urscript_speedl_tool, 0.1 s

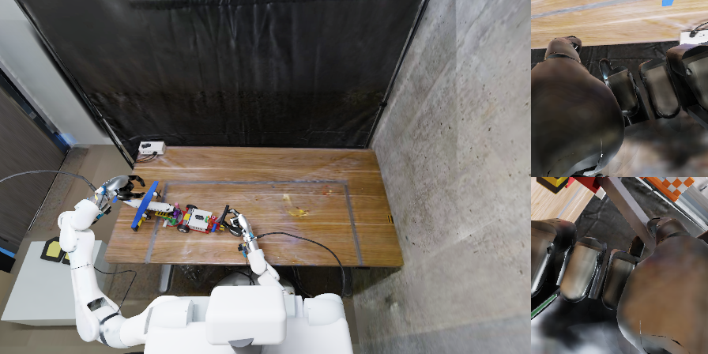R -182 1219 576, -96 0 29, -29 -5 -96, 11, tips -24 -151 235, -24 -171 237, -7 -144 142, 13 -146 138, 32 -150 128. L -499 1031 611, 56 81 20, -32 -2 95, 29, tips -33 150 231, -34 188 233, -12 152 144, 5 158 133, 24 162 123. Camera 1373, 2 83 55, 100 -2 0

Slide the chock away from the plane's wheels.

speedl(in_tool([0.002, 0.001, -0.006, 0.01, -0.03, -0.01]), a=5) # right
rq_move(255) # right
set_thumb([0.000, 0.000, 0.000]) # right
set_index([0.000, 0.000, 0.000]) # right
set_middle([0.000, 0.000, 0.000]) # right
set_ring([0.000, 0.000, 0.000]) # right
set_little([0.000, 0.000, 0.000]) # right
speedl(in_tool([0.058, -0.001, -0.047, -0.16, -0.17, -0.15]), a=5) # left
rq_move(179) # left
set_thumb([0.000, 0.000, 0.000]) # left
set_index([0.000, 0.000, 0.000]) # left
set_middle([0.000, 0.000, 0.000]) # left
set_ring([0.000, 0.000, 0.000]) # left
set_little([0.000, 0.000, 0.000]) # left
